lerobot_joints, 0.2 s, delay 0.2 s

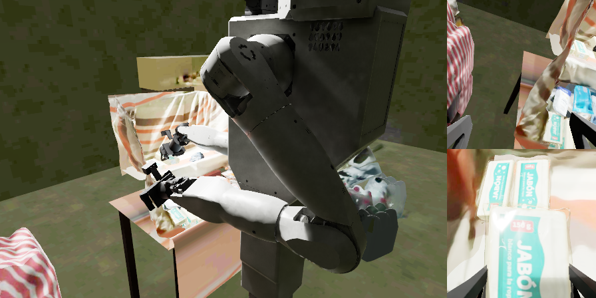R joints -19 -8 27 85 -49 -49 -42, 698 -61 107, 66 3 -75, -1 -100 -5, 64. L joints -44 -6 6 -133 15 22 5, 362 234 161, 93 -4 -36, 7 -95 30, 89. Torso joints -60. Base. Head 0 54. Camera -454 701 644, 66 -67 -34, -71 -71 0
{"right_j1.pos": -19.4, "right_j2.pos": -7.6, "right_j3.pos": 26.5, "right_j4.pos": 84.7, "right_j5.pos": -48.6, "right_j6.pos": -49.1, "right_j7.pos": -42.4, "right_grip.pos": 71, "left_j1.pos": -43.7, "left_j2.pos": -6.2, "left_j3.pos": 6.3, "left_j4.pos": -132.5, "left_j5.pos": 15.4, "left_j6.pos": 22.1, "left_j7.pos": 5.1, "left_grip.pos": 99, "t1.pos": -59.9, "forward.pos": 0.0, "left.pos": 0.0, "turn_left.pos": 0.0, "pan.pos": 0.0, "tilt.pos": 54.3}

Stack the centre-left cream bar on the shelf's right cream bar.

{"right_j1.pos": -27.3, "right_j2.pos": -6.4, "right_j3.pos": 27.0, "right_j4.pos": 74.8, "right_j5.pos": -51.4, "right_j6.pos": -51.6, "right_j7.pos": -42.5, "right_grip.pos": 25, "left_j1.pos": -43.7, "left_j2.pos": -6.2, "left_j3.pos": 6.3, "left_j4.pos": -132.5, "left_j5.pos": 15.4, "left_j6.pos": 22.1, "left_j7.pos": 5.1, "left_grip.pos": 99, "t1.pos": -59.9, "forward.pos": -0.2, "left.pos": 0.0, "turn_left.pos": 0.0, "pan.pos": 0.0, "tilt.pos": 54.3}
